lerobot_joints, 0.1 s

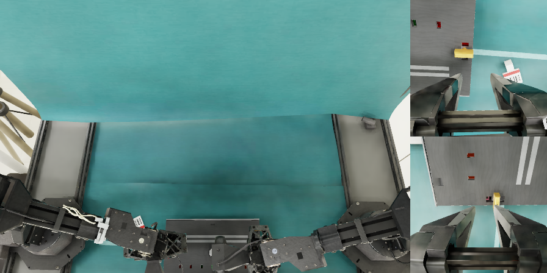R joints 13 6 22 -1 62 11, -69 -118 107, 3 2 -100, 100 3 3, 22. L joints -9 3 26 4 64 73, -42 137 105, 6 4 -100, -10 99 3, 35. Camera -147 -4 1031, 42 3 -91, 2 -100 -2
{"right_j1.pos": 12.6, "right_j2.pos": 5.7, "right_j3.pos": 22.2, "right_j4.pos": -0.8, "right_j5.pos": 61.6, "right_j6.pos": 10.8, "right_grip.pos": 37, "left_j1.pos": -9.2, "left_j2.pos": 3.0, "left_j3.pos": 25.9, "left_j4.pos": 3.7, "left_j5.pos": 63.7, "left_j6.pos": 73.3, "left_grip.pos": 57}

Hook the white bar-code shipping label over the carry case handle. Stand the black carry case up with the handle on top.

{"right_j1.pos": 18.1, "right_j2.pos": 7.8, "right_j3.pos": 16.8, "right_j4.pos": -4.2, "right_j5.pos": 62.1, "right_j6.pos": 17.5, "right_grip.pos": 38, "left_j1.pos": -11.2, "left_j2.pos": 0.6, "left_j3.pos": 27.2, "left_j4.pos": 7.8, "left_j5.pos": 66.9, "left_j6.pos": 65.2, "left_grip.pos": 55}
